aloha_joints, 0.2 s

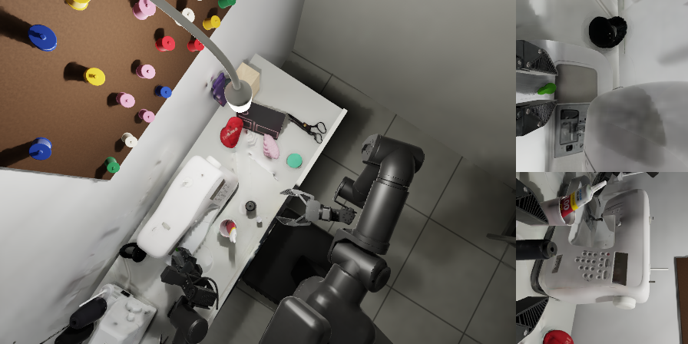R joints 46 -108 44 -134 -14 -55 -66, 246 -239 194, 87 42 -24, 43 -90 -1, 86. L joints -65 58 -90 -131 107 6 73, 455 151 120, 68 0 -73, 0 -100 0, 33. Camera 316 -211 1154, 6 -9 -99, -82 -57 0
[-1.137, 1.016, -1.573, -2.279, 1.868, 0.108, 1.271, 0.31, 0.799, -1.886, 0.762, -2.341, -0.250, -0.955, -1.159, 0.80]

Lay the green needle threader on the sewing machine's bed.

[-1.136, 1.073, -1.564, -2.418, 1.884, 0.087, 1.348, 0.31, 0.799, -1.886, 0.762, -2.341, -0.250, -0.955, -1.159, 0.80]
